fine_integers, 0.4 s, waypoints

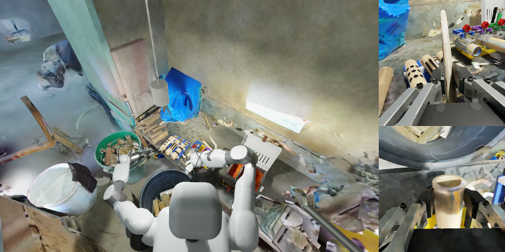R 509 10 89, 26 12 -96, 62 74 26, 44. L 647 294 160, 50 -83 -24, -85 -52 0, 15. Camera -110 18 1335, 67 2 -74, 4 -100 1
50853,1046,8928,10196,27401,3082,4387,64710,29418,15969,18242,-10216,14193,1495

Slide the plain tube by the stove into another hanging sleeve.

56539,-3740,8928,10249,27220,3023,0,64680,29423,15972,18236,-10211,14209,0
